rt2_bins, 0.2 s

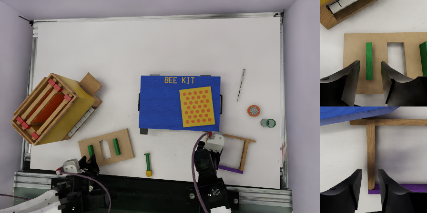R 194 -269 41, 49 -8 -87, -16 -99 0, 29. L 147 212 77, 84 24 -49, 28 -96 1, 37. Camera 327 -194 896, 5 13 -99, 4 -99 -13

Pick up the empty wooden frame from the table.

0 128 128 128 128 128 128 184 128 128 128 128 128 128 162
